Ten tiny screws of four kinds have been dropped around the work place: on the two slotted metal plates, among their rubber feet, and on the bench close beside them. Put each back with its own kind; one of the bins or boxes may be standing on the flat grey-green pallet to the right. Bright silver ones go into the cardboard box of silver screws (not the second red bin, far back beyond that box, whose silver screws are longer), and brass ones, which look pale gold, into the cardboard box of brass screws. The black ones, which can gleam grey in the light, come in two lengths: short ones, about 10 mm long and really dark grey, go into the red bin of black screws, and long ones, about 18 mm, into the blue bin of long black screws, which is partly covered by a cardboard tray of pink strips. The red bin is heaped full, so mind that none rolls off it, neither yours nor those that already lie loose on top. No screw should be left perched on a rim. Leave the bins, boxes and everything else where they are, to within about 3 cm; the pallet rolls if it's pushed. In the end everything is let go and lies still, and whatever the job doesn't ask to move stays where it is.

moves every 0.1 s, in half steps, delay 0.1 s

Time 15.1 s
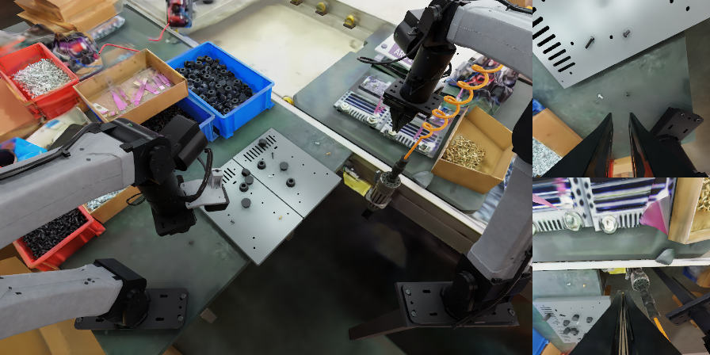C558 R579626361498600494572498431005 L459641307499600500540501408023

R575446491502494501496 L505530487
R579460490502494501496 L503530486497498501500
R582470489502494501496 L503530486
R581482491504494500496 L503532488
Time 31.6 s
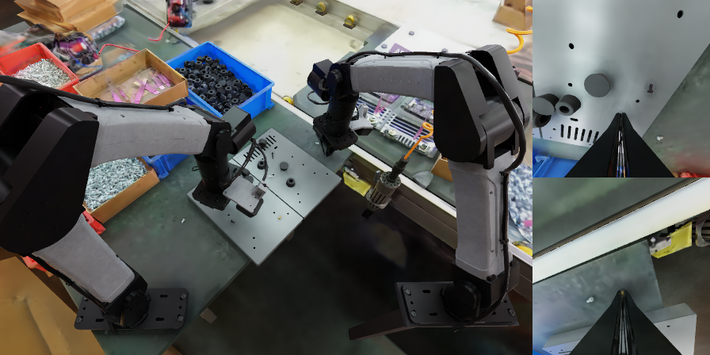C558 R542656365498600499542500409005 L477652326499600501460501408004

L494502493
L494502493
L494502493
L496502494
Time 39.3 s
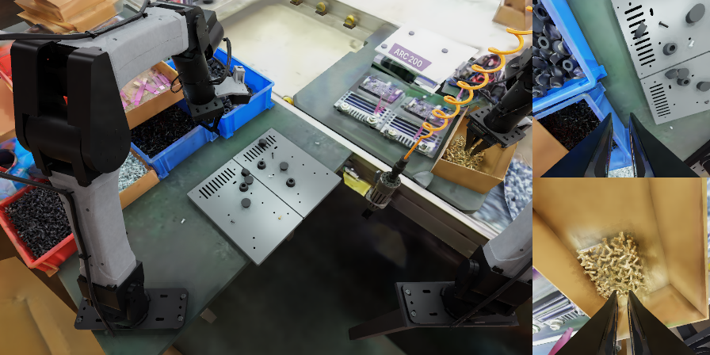C558 R628645359496600499543500410016 L472630367506600506538504407023

L590516512510532497500
L592514513510534497500
L593510515512534496500
L593510515512534496500
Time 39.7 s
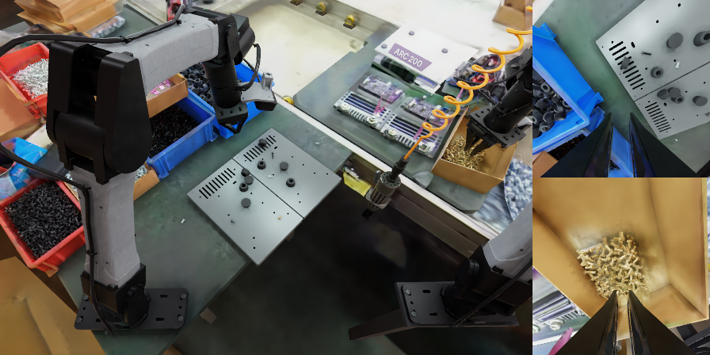C558 R628645359496600499543500410016 L486632368508599508523506403023

L592512513512534498500
L592512513512534498500
L592514513512534498500
L590514512513532499500
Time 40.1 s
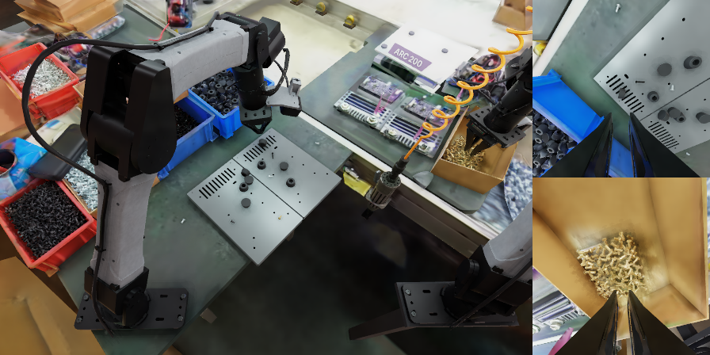C558 R628645359496600499543500410016 L501634369511599511507510401023

L590516512513532501500
L590516512513534501500
L590516512514534501500
L580518510514532503500
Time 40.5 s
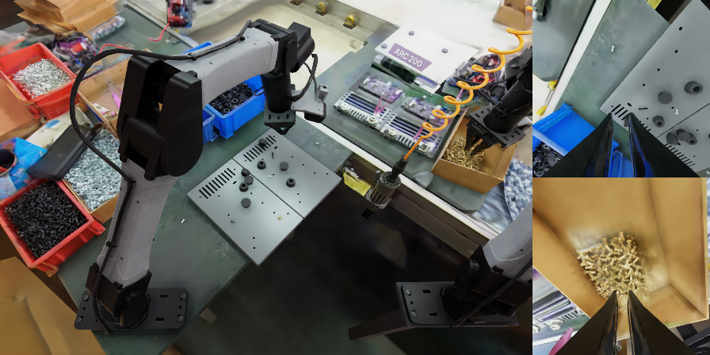C558 R628645359496600499543500410016 L516637371515598514492516402023

L570518508514528503500
L557516508511524504500
L545516507509520504500
L536516506507516505500
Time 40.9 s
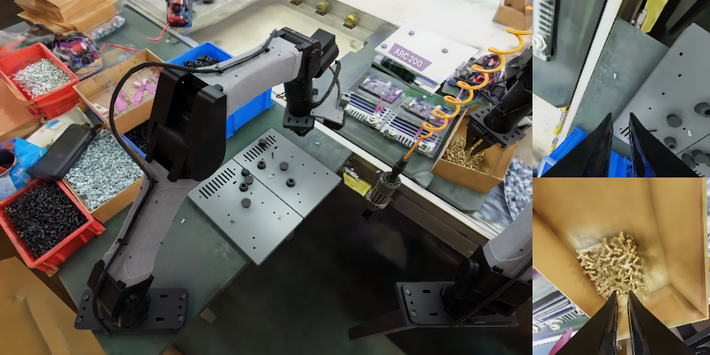C558 R628645359496600499543500410016 L526639372517597517480521404023

L527518502506512507500
L523518501504510506500
L520516497504508506500
L519514497504508506500
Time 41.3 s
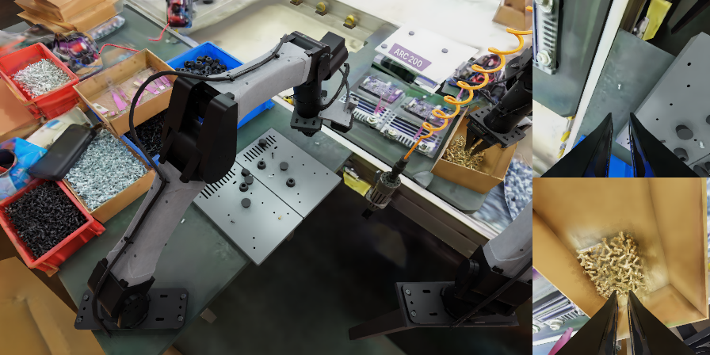C558 R628645359496600499543500410016 L530641373517597518476522405023

L518512498504508506500
L516514498502508505500
L516514498502506505500
L509514495502504505500
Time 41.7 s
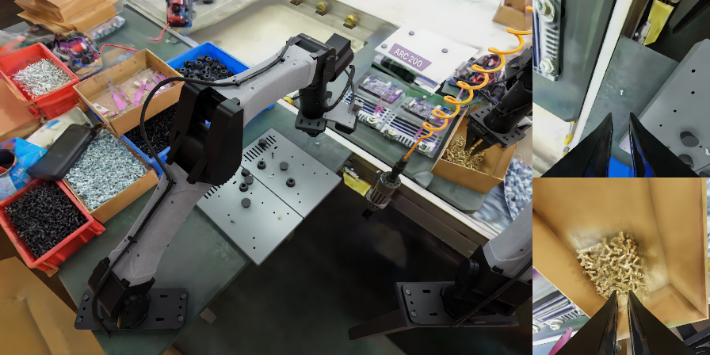C558 R628645359496600499543500410016 L533642374518597519475523406023

L507512494502504505500
L504508495
L504508495
L501508496
L501508496
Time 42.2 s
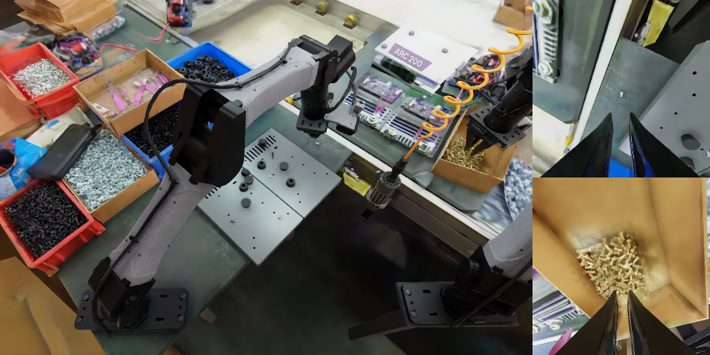C558 R628645359496600499543500410016 L533642374517597519474523406023

L501508496
L501508496
L501508498
L498508499
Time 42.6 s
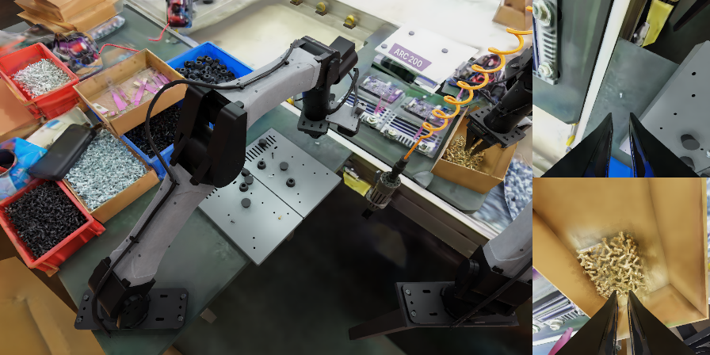C558 R628645359496600499543500410016 L534642373516597520473524407023

L498508499
L500506500
hold
hold
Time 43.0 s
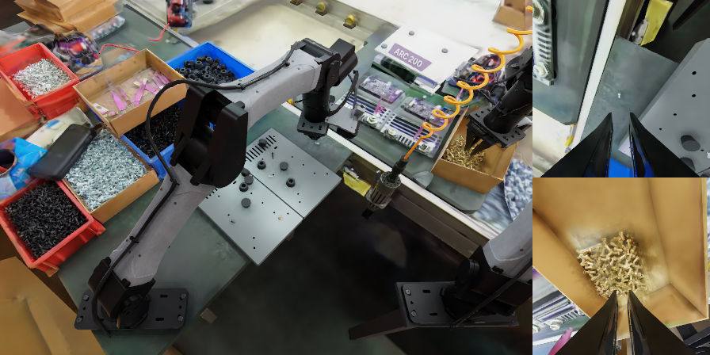C558 R628645359496600499543500410016 L533644373515597519472523407023

L501496503
L501496503
L501494503
L501496503
L501496503
L501496503
L501496503
L507516509
L514534514499498497500
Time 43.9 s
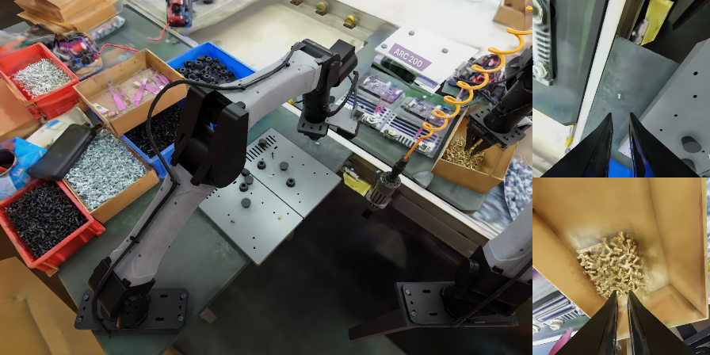C558 R628645359496600499543500410016 L534644373516597520472523407023

L515548517
L513550511
L510540508
L510524506
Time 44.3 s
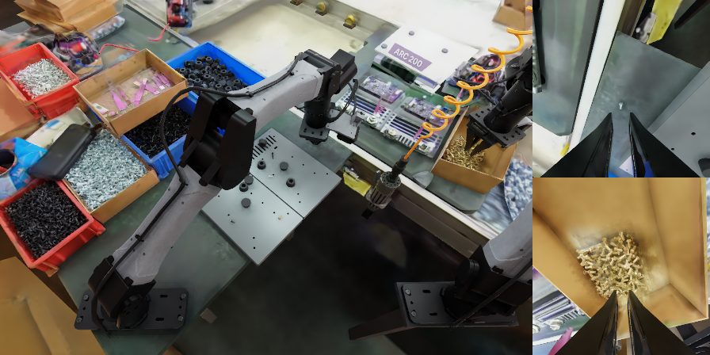C558 R628645359496600499543500410016 L535652375515597518472522407023

L512516509
L510516506
L507520503
L506522502
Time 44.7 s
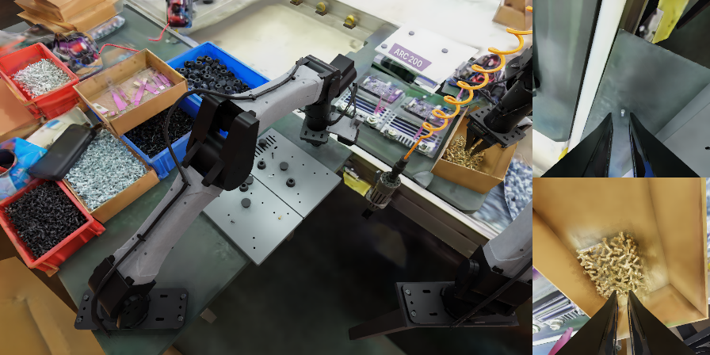C558 R628645359496600499543500410016 L536654376515597519472523407023

L504516501
L503514499
L500516496
L498516493
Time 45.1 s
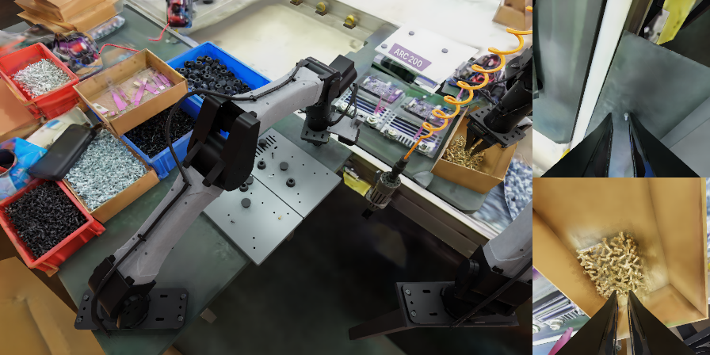C558 R628645359496600499543500410016 L537654377517596521473525407023

L497516492
L497516492
L497516492
L498512493
L498512493
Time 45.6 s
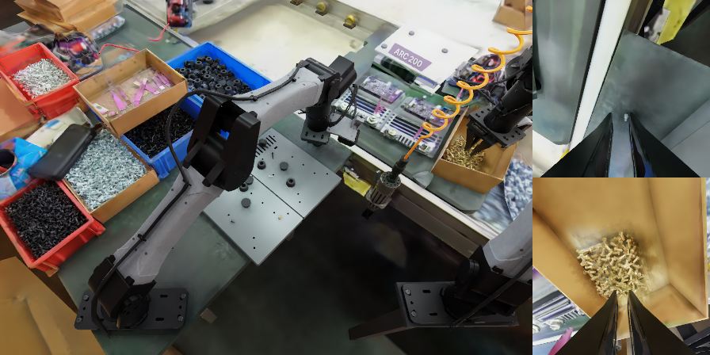C558 R628645359496600499543500410016 L537655377517596521473525407023

L498512493
L498512493
L497510492496498500476
L496506494496498500476
L497504497497498501493
L497502497
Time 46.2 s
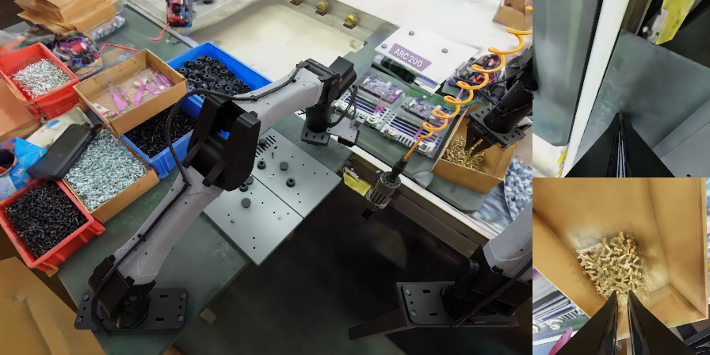C558 R628645359496600499543500410016 L537655376517597520473524407004

L500502496
L497502497
L497502497
L497502497
L497502497
L497502497
L497502497
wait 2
R496488500 L495484496
R492474499 L492466493
R478458500500496500508 L492450493503500497497
R468444505500494500508 L492434493507500492497
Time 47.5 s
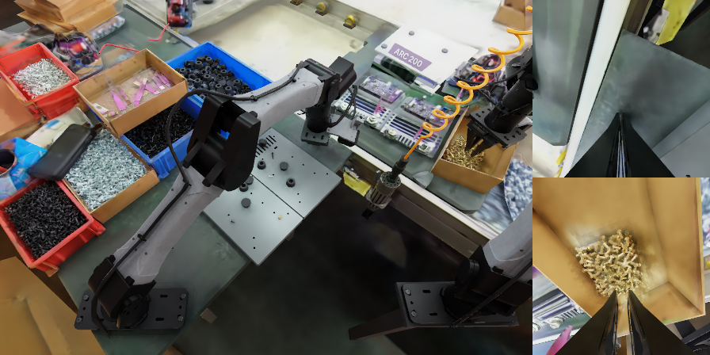C558 R627643357496600497543500410019 L537655376517597520474524407004

R455434510503490499500 L483410489505492493497
R447434509503488499500 L480384492506488491497
R445438504500488500500 L475364497507482488497
R445440502498490499500 L465352497507480488497
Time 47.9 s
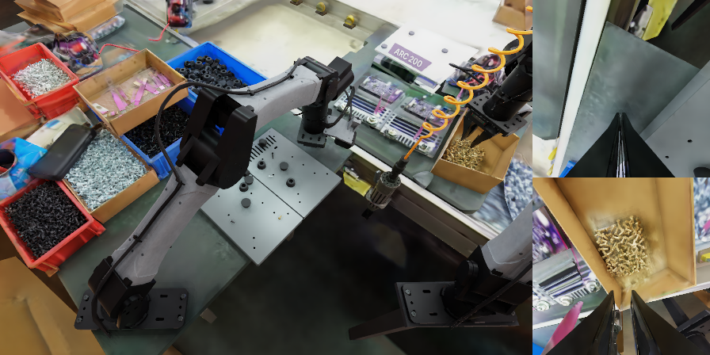C558 R619634359496600499549501413023 L533651372514598516477519405004

R445442502497490501500 L448360490502478490497
R444442499498490499500 L435380485498476495497
R442444499498490499500 L420416475492476499497
R442446499498490499500 L416438469491478501497
